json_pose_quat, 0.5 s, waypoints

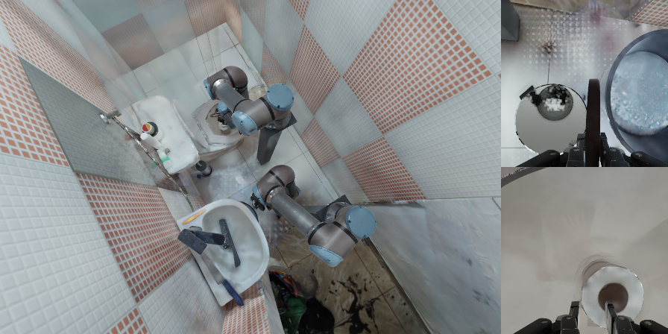R 151 -649 387, 0 0 -100, 87 -50 0, 30. L 247 35 406, 17 1 -98, 98 5 17, 17. Camera 332 32 2267, -8 -14 -99, -86 51 0
{"right": {"position": [0.151, -0.649, 0.387], "rotation": [0.000, -0.866, -0.500, 0.000], "gripper": 0.030}, "left": {"position": [0.247, 0.035, 0.406], "rotation": [0.060, 0.685, 0.724, 0.063], "gripper": 0.017}}

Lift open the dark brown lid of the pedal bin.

{"right": {"rotation": [0.001, -0.866, -0.500, 0.000]}, "left": {"position": [0.255, 0.036, 0.407], "rotation": [0.034, 0.686, 0.725, 0.038], "gripper": 0.050}}
